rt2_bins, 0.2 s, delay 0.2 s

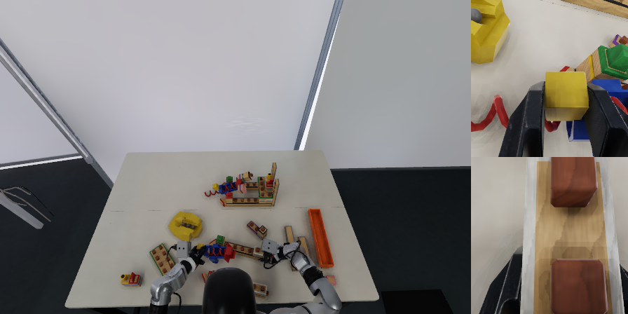R 279 -131 20, 20 69 -70, 96 -27 2, 32. L 297 115 87, 79 -41 -46, -23 -89 40, 24. Camera -64 -9 1015, 67 -3 -74, -4 -100 0

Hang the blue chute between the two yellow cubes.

0 127 128 128 129 128 128 198 128 129 128 128 128 128 228
